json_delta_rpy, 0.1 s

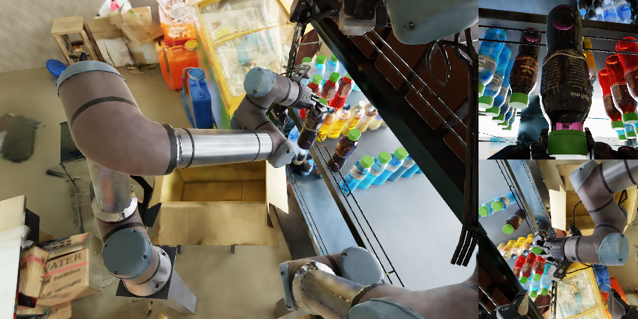R 334 -126 654, 50 -3 -86, 1 100 -2, 87. L 494 -234 321, 37 -75 -54, 90 43 3, 40. Camera -173 18 932, 57 1 -82, 6 -100 3

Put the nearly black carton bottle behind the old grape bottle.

{"left": {"position": {"x": -0.1, "y": 0.0, "z": -0.6}, "grip": 0.00}}
